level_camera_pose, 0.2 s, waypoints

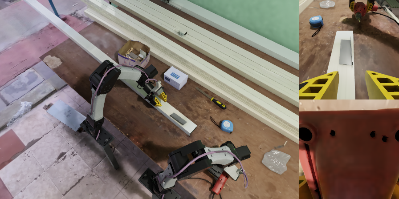R 347 1064 267, 8 99 10, -63 13 -77, 74. L 72 992 594, 68 39 -62, -67 -1 -74, 33. Camera 1107, 0 85 53, 100 0 0
R587766317508599510437513423074 L518748399568539438433499426033

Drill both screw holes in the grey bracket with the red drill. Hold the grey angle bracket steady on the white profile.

R586769317508599510437513423032
